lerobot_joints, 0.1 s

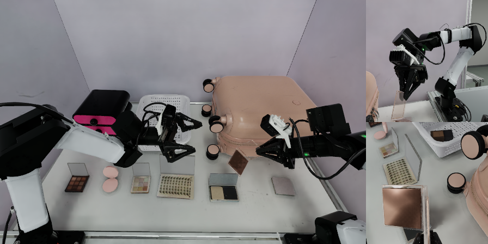R joints 16 51 42 -38 -39 -31, 208 -236 229, 35 75 -56, 89 -45 -5, 4. L joints -49 109 53 79 52 -19, 194 -29 307, -23 -94 24, -97 24 0, 91. Camera -166 0 682, 75 1 -67, 1 -100 0
{"right_j1.pos": 15.8, "right_j2.pos": 50.6, "right_j3.pos": 42.0, "right_j4.pos": -37.8, "right_j5.pos": -38.6, "right_j6.pos": -30.7, "right_grip.pos": 5, "left_j1.pos": -49.3, "left_j2.pos": 108.8, "left_j3.pos": 53.0, "left_j4.pos": 78.5, "left_j5.pos": 52.2, "left_j6.pos": -18.5, "left_grip.pos": 100}

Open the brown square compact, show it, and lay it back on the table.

{"right_j1.pos": 14.2, "right_j2.pos": 58.2, "right_j3.pos": 47.5, "right_j4.pos": -52.3, "right_j5.pos": -33.4, "right_j6.pos": -43.4, "right_grip.pos": 0, "left_j1.pos": -49.4, "left_j2.pos": 108.8, "left_j3.pos": 53.0, "left_j4.pos": 78.4, "left_j5.pos": 51.9, "left_j6.pos": -18.4, "left_grip.pos": 100}
